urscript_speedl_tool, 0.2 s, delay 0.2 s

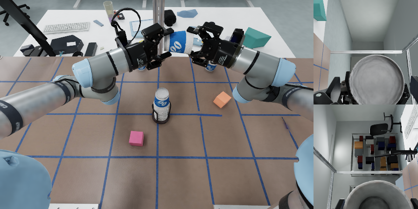R 103 309 435, -87 1 50, 0 100 0, 80. L 52 308 422, 87 0 50, 0 -100 0, 88. Camera 734, 0 87 49, 100 0 0

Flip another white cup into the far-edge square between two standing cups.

speedl(in_tool([0.000, 0.000, 0.000, 0.00, 0.00, 0.00]), a=5) # right
rq_move(23) # right
speedl(in_tool([0.157, 0.006, -0.333, 0.00, 0.00, 0.00]), a=5) # left
rq_move(0) # left
